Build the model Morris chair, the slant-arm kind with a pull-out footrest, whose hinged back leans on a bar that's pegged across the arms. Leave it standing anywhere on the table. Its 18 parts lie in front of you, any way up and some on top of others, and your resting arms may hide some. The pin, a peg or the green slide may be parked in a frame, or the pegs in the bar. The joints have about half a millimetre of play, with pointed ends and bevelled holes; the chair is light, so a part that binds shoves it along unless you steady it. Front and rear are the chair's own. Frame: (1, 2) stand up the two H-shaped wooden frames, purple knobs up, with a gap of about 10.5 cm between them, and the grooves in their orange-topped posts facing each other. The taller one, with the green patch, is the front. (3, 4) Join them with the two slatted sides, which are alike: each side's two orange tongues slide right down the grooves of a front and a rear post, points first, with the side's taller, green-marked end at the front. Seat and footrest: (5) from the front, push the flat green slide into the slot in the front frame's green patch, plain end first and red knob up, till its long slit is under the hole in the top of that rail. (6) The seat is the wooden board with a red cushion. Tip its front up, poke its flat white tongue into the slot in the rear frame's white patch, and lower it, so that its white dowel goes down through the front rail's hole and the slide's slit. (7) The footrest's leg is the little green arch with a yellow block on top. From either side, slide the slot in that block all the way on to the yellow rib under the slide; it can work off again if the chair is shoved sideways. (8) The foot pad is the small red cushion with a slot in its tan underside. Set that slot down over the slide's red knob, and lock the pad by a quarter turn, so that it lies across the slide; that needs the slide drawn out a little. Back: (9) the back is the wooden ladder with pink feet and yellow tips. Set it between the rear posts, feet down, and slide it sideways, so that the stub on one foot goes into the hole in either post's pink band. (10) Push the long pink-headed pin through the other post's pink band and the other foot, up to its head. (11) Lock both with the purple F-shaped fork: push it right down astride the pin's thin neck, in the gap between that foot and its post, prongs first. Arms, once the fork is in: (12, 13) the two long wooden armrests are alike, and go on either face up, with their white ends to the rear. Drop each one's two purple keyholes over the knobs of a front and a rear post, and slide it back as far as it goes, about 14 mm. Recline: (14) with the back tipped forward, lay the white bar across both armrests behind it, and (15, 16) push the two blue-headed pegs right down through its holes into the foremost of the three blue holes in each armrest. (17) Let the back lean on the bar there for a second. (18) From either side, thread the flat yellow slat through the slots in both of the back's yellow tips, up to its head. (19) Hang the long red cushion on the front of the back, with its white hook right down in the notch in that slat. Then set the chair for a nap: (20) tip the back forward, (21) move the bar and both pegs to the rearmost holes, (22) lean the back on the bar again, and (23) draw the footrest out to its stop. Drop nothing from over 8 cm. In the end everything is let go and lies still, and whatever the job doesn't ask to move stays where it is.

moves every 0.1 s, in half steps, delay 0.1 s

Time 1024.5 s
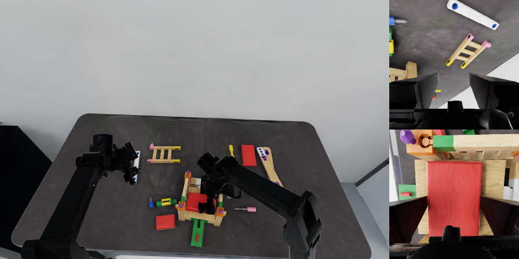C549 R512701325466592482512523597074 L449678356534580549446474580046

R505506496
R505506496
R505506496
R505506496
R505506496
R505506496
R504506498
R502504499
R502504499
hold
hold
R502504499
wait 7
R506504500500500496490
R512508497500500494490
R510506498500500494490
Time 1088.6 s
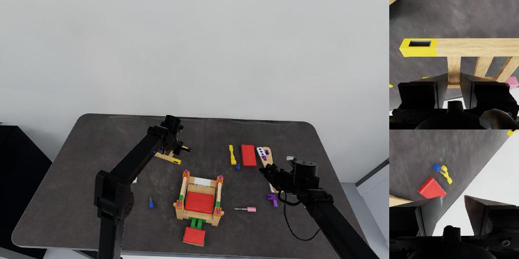C549 R571681351458560568435428523033 L484692385508591541407493536016

R479514496531466492500 L537462437492542506490
R477514496535464490500 L540462438492544506490
R475516497535464490500 L539470437490544506490
R475516497535464490500 L534474436490542506490
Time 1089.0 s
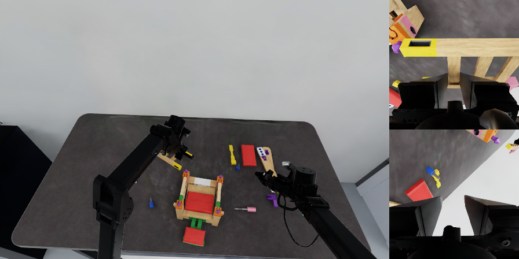C549 R567685350448551568429430498033 L490687375513594533418491557016

R476516499535464490500 L534478436489542505490
R473518498537464489500 L536478435489544505490
R472520496537464489500 L536482435489544505490
R472520496536464492500 L536486434489544505490
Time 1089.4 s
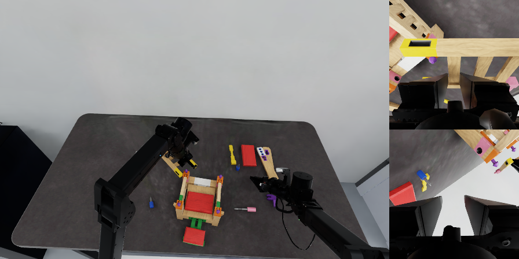C549 R563691349436542565428437470033 L496684364516596522436493576016

R472520496536464492506 L534488434489542505490
R471522497535464490506 L534488434489542505490
R468524496537464489512 L536488434489544505490
R467526494536464492510 L536492434488544503490
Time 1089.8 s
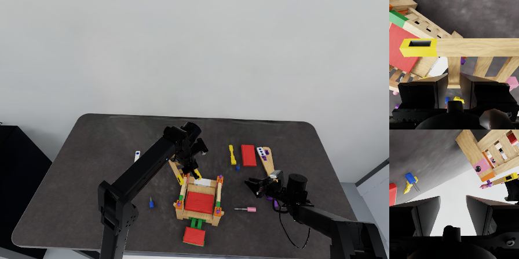C549 R558696348425534557434449445040 L503683352516598512458496591016

R465524495536462492506 L533496433487542505490
R465524495536462492500 L531496433487542505490
R463526494536464492500 L533496433487542505490
R462530492534464493500 L533496433486542503490
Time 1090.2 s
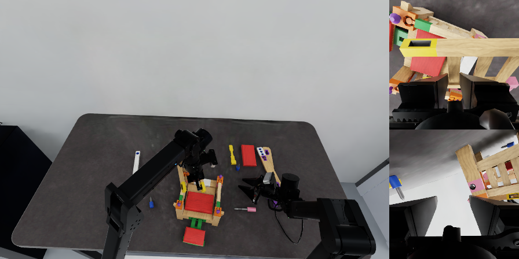C549 R552703347416528546446465423047 L509683341513599501483501598016

R458530491534464493500 L533500433486542503490
R455530490533464491500 L530502431485542506490
R451532490533464491500 L518500454488528503490
R449534491529466492500 L505496476494514500490
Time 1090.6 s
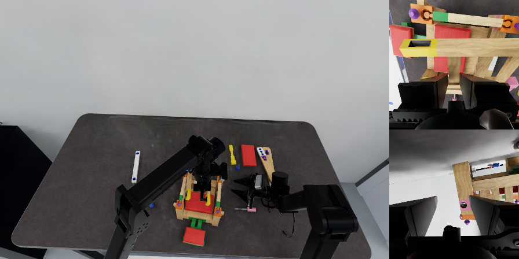C549 R545709347409525533463486408047 L516683330509599492507507599016

R465524488518476497500 L497494493
R468518489511482500500 L497494493
R467516494509486501500 L497494493
R465514495506488500500 L497494493
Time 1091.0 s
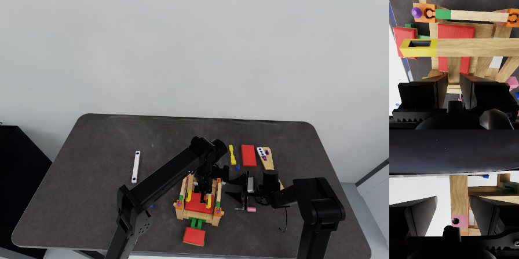C549 R538714346406525524475498403047 L516684329509599491510508599016

R474510495506492500500 L498494494
R480508498 L497494493
R482508499 L500496494
R482508499 L500496494
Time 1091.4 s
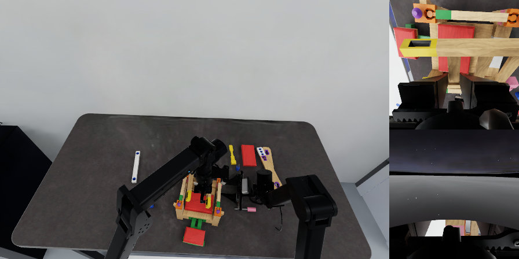C549 R533715346405525521479503402047 L516683329509599491511508599016

R484508498 L500496494
R485506500 L500496494
R485506500 L500496494
R488506498 L500496494
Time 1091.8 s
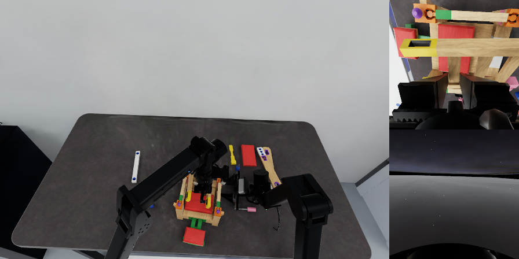C549 R530716347405525521480504402047 L516683329509599491511508599016

R494506496 L500496494
R498504494 L500496496
R498504494 L501496497
R500504494
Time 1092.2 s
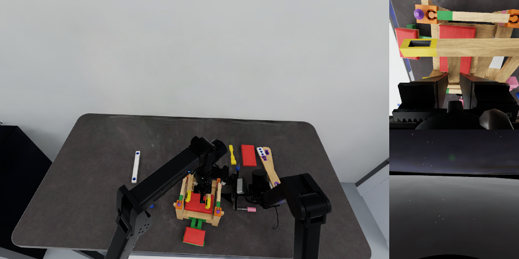C549 R529716347405525521479504402047 L516683328508599490511509599016

R500504494
R500504494
R500504494
R500504494
R498502496
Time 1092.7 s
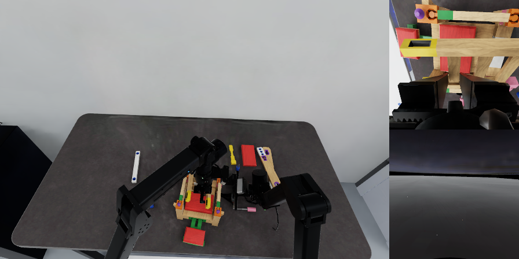C549 R529717347405525521479503402047 L516683328509599490511509599016

R498502496
hold
hold
R498500496498498501460 L500506500499498498490
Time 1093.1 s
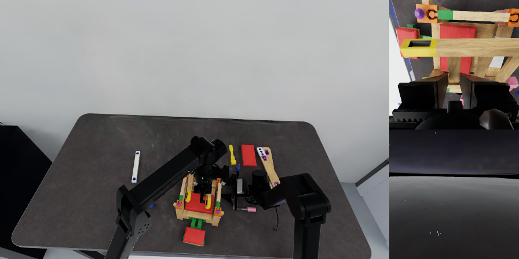C549 R529717347405525521479503402047 L516683328509599490511509599016

R498500496498498501460 L501512502
R499500498498498501467 L501512502
R499500498498498501471 L501516502
R499500498498498501471 L500518500
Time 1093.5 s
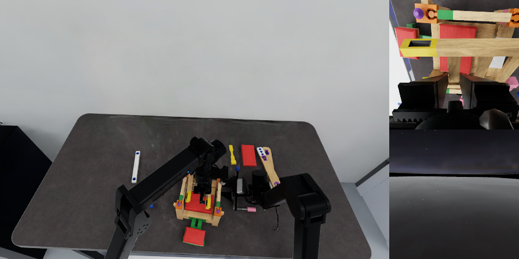C549 R529717346405525520479502402030 L516684328510599490511509599016

R499500498500498500471 L500516500
L503514501
L503516501
L502516499
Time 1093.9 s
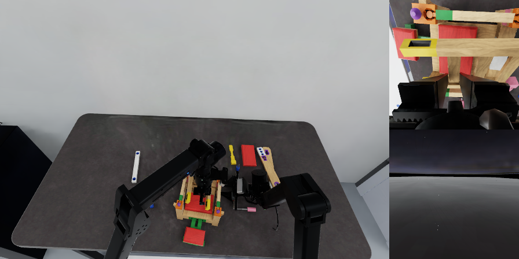C549 R529717346405525520480502402030 L516686328509599489511509599016

L502516499
L504516498
L504514498
L503516501499498498490
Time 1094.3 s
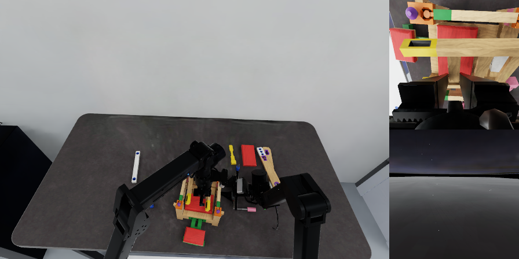C549 R529717346405525520480502402030 L516689328509599489511510599016

L501516502500500496490
L501514502
L503514501499500492490
L503516501497500488490
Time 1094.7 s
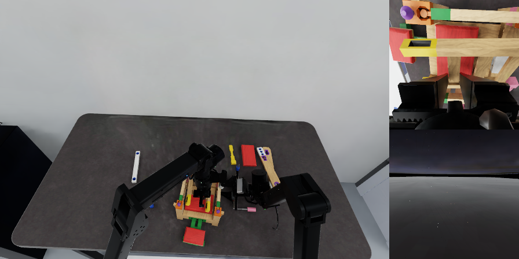C549 R529717346405525520480502402030 L516691328512599489511509599016

L502514504498500484490
L502512504499500481490
L503510503497500477490
L503510503497500477490
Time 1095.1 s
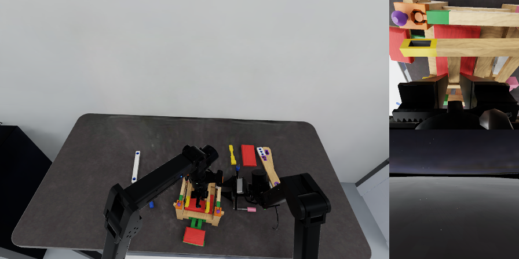C549 R529717346405525520480502402030 L515693328522597487512510599016

L502510504497502477490
L503512501497502477490
L503512501497502477490
L503510503497502477490
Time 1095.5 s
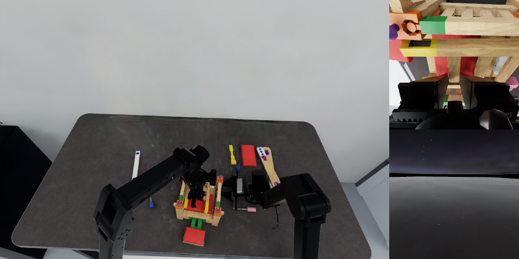C549 R529717346405525520480502402030 L514695328534593485513511598016

L503510503497500477490
L505512502497500477490
L509510501499500481490
L513508501498500484490
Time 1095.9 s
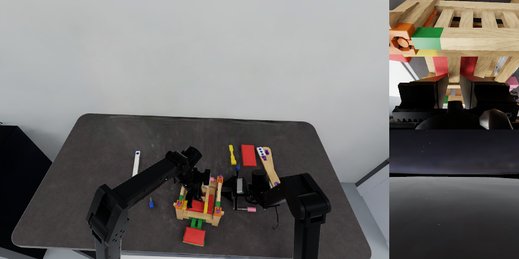C549 R529717346405525520480502402030 L514696328546587483514512598016

L517506499499500492490
L517506499
L517506499
L518504501
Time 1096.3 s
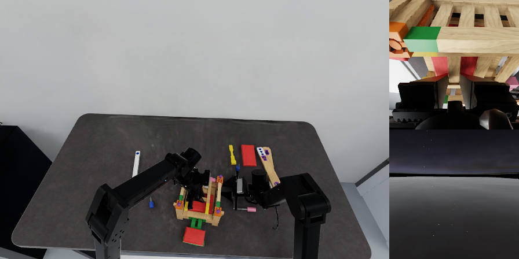C549 R529717346405525520480502402030 L516697327549585482515512598016

L519504503502498499490
L516504502
L517504504
L522506506
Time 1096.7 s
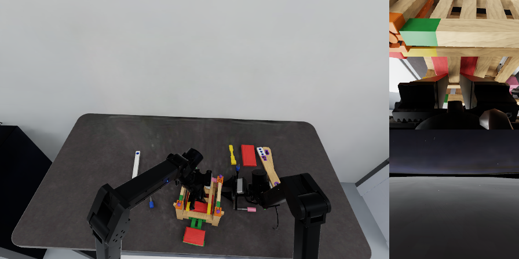C549 R529717346405525520480502402030 L517697327549585482515512598016

L500500500500500500490
R500500500 L500500500
hold
L503502497
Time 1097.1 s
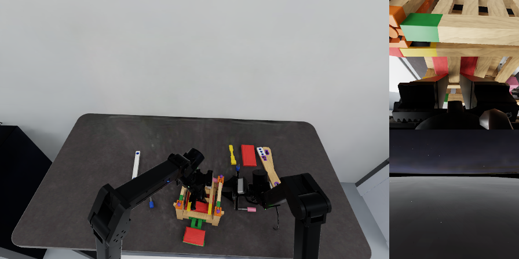C549 R530717346405525520480501402030 L518697327549585482514512598016

L504502498
L504502498
L502506504509504501490
L499512507515506500490
R500500500500500500518 L501510508513506501518
R500500500500500500518 L502506506508502499518
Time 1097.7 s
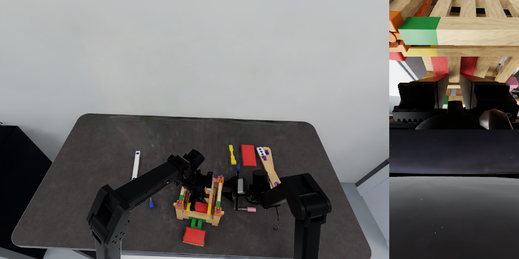C549 R530717346405525520480502402031 L517698327548586485516508598017

R501500502500500500515 L502504506504500500514
R503498507 L501504502
R505498511 L498506501
R505498511 L498506501
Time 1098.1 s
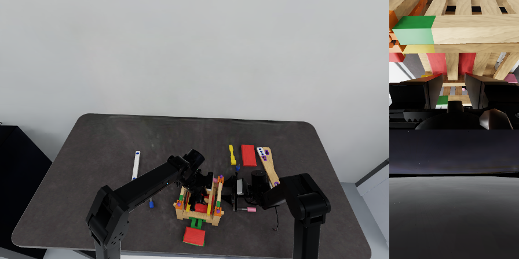C549 R528717345405525517482500402047 L518698327549586487517506598032

R505498511 L499506503
R521494504 L490486502498500501500
R538488497503500501500 L479468502
R547486494 L484474502
R547486494 L493490499
R534494493498504490500 L477490514499492498500
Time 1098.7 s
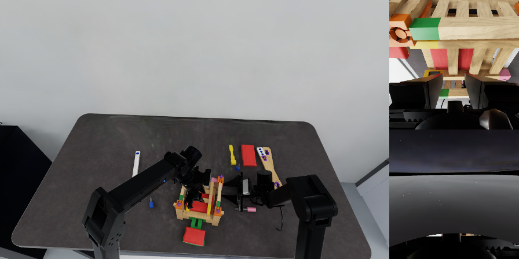C549 R535715344404524517482500402047 L515693328548587487517506598032

R523500493494510479500 L458476530502484499500
R517504495494512474500 L450472536502480499500
R517508495493510473500 L446478533503480501500
R519510494492510471500 L442480537503478503500
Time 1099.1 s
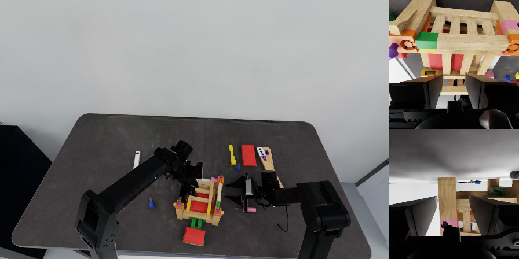C549 R538714342408534520478498402047 L508689333551586492508504600032

R519508494490510471500 L441484535503478503500
R519506492492508471500 L436490533503478503500
R519506492492506471500 L432490530505476502500
R519506492495506472500 L433494527503476503500
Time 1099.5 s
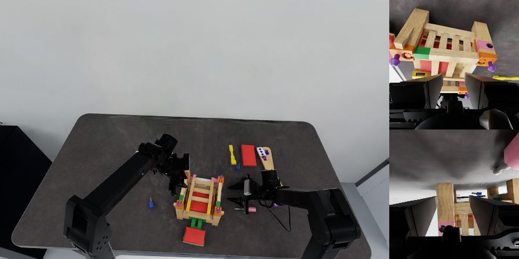C549 R541715339416550521474496404047 L497684340551586502494501600032

R520506492494506470500 L433496527503476503500
R520504492494504470500 L428498525504474505500
R519502494495502472500 L432498524506474504500
R519504492495502472500 L430498520505474502500
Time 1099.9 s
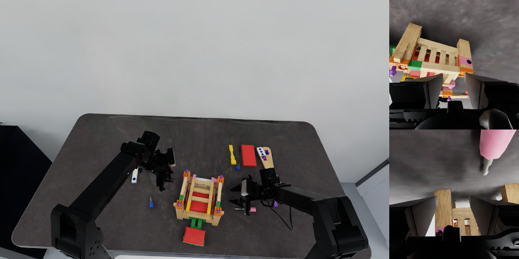C549 R543716337426565519471496404047 L484682345549586513479497598032

R520502492496502469500 L428500519505474502500
R520502492497500471500 L429500516504474505500
R521502494496500469500 L429500512506474504500
R520502492496498469500 L424502509506472504500
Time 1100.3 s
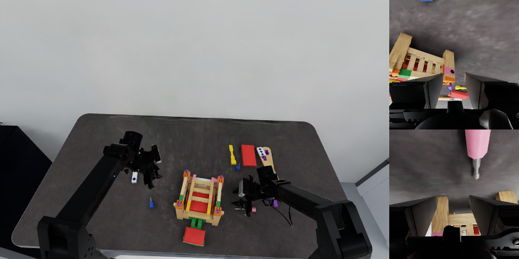C549 R546716335439577516471497404047 L470681348545586524463494593032

R519500492497498471500 L428502508504474505500
R520500492497498471486 L431502505504474505500
R521500494497496471486 L433504499503474503500
R519498494498496475492 L437504500503476503500
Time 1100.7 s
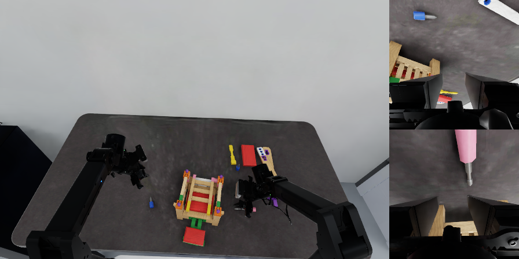C549 R548717332453587512473499404038 L457680349539586533449490585032

R514500498499498481500 L458506502503484503500
R517500493498496475494 L479506502503492501500
R522498491497494467494 L494504502
R527500487495490461500 L499504503
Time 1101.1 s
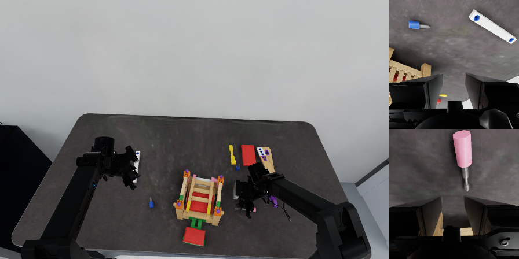C549 R551717330465593509476501403030 L450680349535586538442488581032

R526502485494488459500 L499504503
R520502492498494473500 L498504501
R519500494498494475500 L498504501
R520498496499492472500 L498504501
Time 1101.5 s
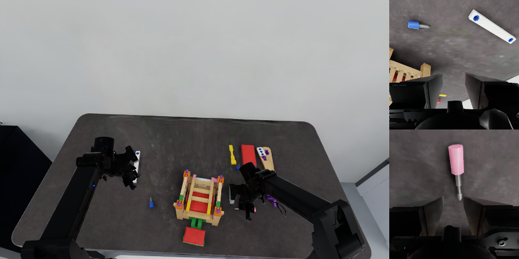C549 R553717327484599504483502401028 L450680349535586538442488580032

R519498494498492473500 L499504503
R520498492498492473500 L499504503
R521498494499490472500 L498504501
R521498494499490472500 L498504501
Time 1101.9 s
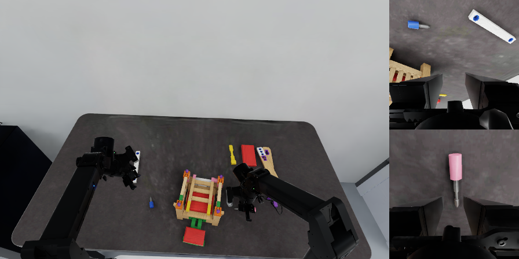C549 R556718326499600502490502401028 L450680349535586538442488580032

R516498498499494483500 L498504501
R511498500501498491500
R509496505
R506496504
